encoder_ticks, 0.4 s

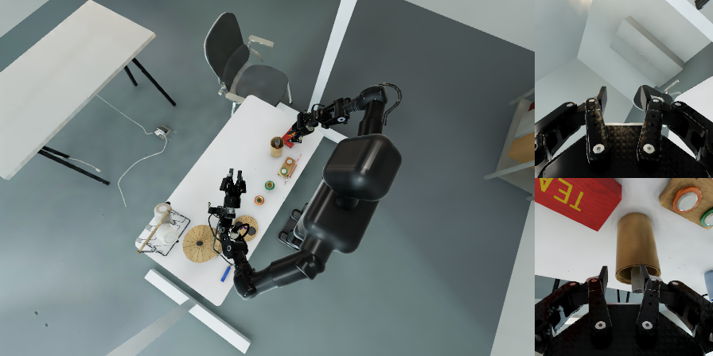R joints 61 -71 -9 101 -94 11 0, 357 -319 160, 51 29 -81, -48 88 1, 45. L joints -41 36 -29 -78 -12 -43 -6, 433 68 377, 43 -88 20, -47 -41 -78, 48. Camera 147 261 1297, 16 -25 -95, -85 -53 0
2745,1246,1943,3196,980,2176,2043,45,1582,2456,1721,1156,1911,1562,1979,48

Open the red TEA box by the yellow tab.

2654,1242,1916,3218,1051,2066,1927,45,1582,2456,1721,1156,1911,1562,1979,48
